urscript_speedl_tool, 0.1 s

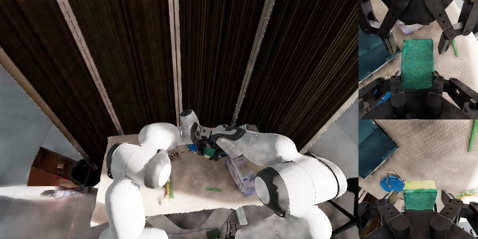R 184 966 591, -45 88 16, -34 0 -94, 85. L 135 970 608, 35 93 -13, -34 -1 -94, 49. Camera 1131, -2 74 67, 100 2 0

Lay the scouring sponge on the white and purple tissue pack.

speedl(in_tool([0.000, 0.000, 0.000, 0.00, 0.00, 0.00]), a=5) # right
rq_move(0) # right
speedl(in_tool([0.000, 0.000, 0.000, 0.00, 0.00, 0.00]), a=5) # left
rq_move(227) # left
